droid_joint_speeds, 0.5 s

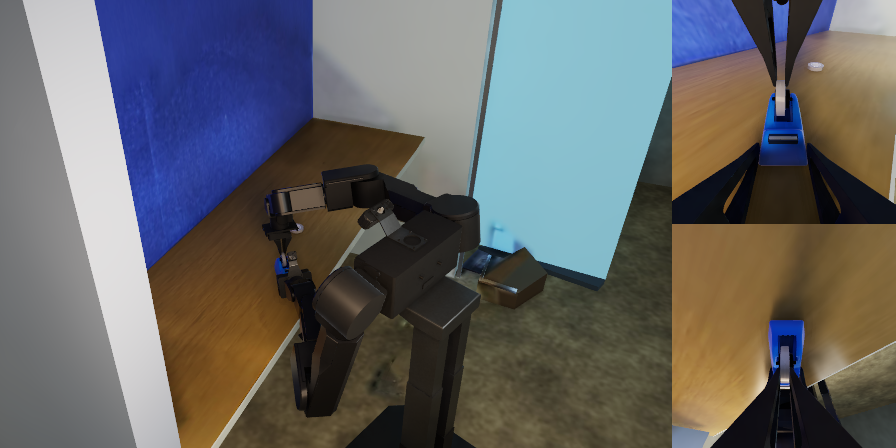R joints -79 12 89 -61 -111 -77 68, 650 -88 77, -13 7 -99, -49 -87 0, 10. L joints 14 0 -37 92 7 9 -35, 588 -57 23, 81 -45 -38, -48 -88 0, 54. Torso joints 102. Base. Camera -512 927 1230, 56 -61 -56, -74 -68 0

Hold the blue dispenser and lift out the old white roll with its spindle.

[-0.10, 0.00, 0.04, -0.06, -0.02, -0.05, 0.08, 1.00, 0.01, -0.01, -0.01, 0.00, 0.02, 0.01, 0.01, 0.20, 0.000, 0.000, 0.000, 0.000]
